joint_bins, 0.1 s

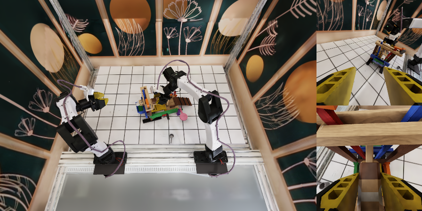R joints 32 119 104 -61 -42 -68, 329 21 150, -19 67 -72, 97 25 -2, 40. L joints 37 85 66 -74 75 75, 291 320 245, 56 -79 -27, -73 -62 29, 54. Camera -182 3 951, 51 1 -86, -1 -100 -1

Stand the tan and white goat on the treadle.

128 128 128 128 128 128 0 128 128 128 128 128 128 148
